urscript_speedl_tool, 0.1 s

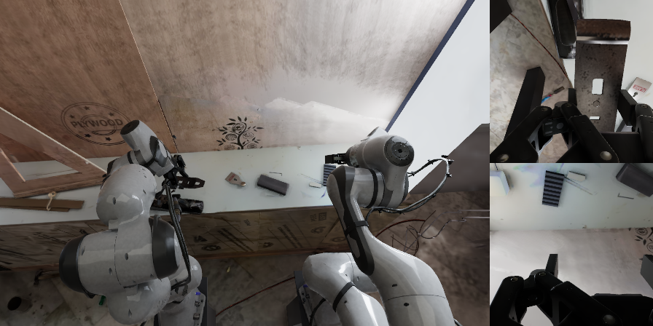R 318 839 525, -5 87 49, -100 -3 -5, 89. L -266 1025 547, 30 95 -5, 25 -3 97, 50. Camera 1229, -1 85 52, 100 2 0

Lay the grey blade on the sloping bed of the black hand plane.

speedl(in_tool([0.000, 0.000, 0.000, 0.00, 0.00, 0.00]), a=5) # right
rq_move(0) # right
speedl(in_tool([0.126, -0.016, -0.038, -0.03, -0.34, -0.12]), a=5) # left
rq_move(228) # left
